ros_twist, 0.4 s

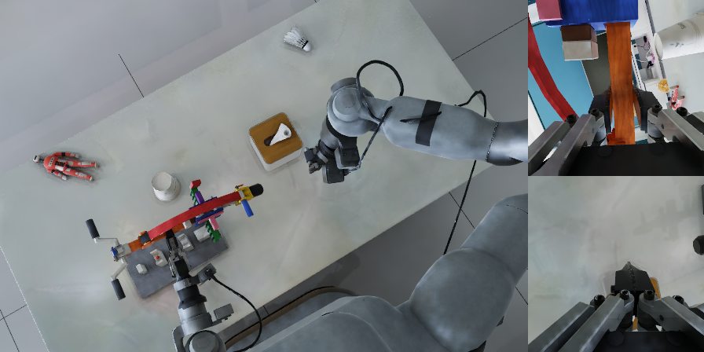R 361 -247 191, 0 24 -97, 28 93 23, 0. L 399 125 169, 99 -13 0, 3 22 -98, 20. Camera 143 0 1365, 21 -12 -97, -48 -88 0

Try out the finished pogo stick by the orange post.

right_twist: {linear: {x: 0.000, y: 0.000, z: 0.000}, angular: {x: 0.00, y: 0.00, z: 0.00}}
right_gripper: {position: 0.000}
left_twist: {linear: {x: -0.041, y: 0.035, z: -0.073}, angular: {x: -0.38, y: 0.04, z: 0.08}}
left_gripper: {position: 0.000}
